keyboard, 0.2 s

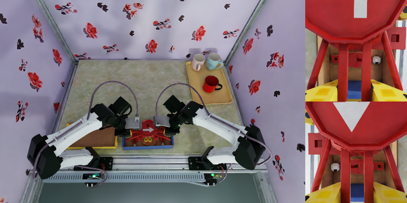R 77 825 321, -40 92 -4, -4 3 100, 29. L -108 827 315, 39 92 0, 4 -1 -100, 29. Camera 949, 1 86 51, 100 -1 0

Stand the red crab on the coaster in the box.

R> x10 L> x11
